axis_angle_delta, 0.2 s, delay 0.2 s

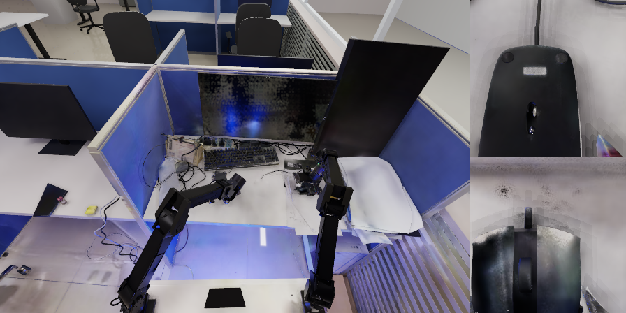R 482 -416 22, 0 17 -98, 100 2 1, 68. L 461 23 16, 57 20 -80, 34 -94 0, 88. Camera -120 -9 893, 69 -3 -72, -2 -100 3

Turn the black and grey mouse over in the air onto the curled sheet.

right rotation: 0.12 0.87 0.47 0.1; gripper: 3.0
left position: -0.1 0.0 0.0; rotation: -0.31 0.56 -0.77 0.3; gripper: 4.6
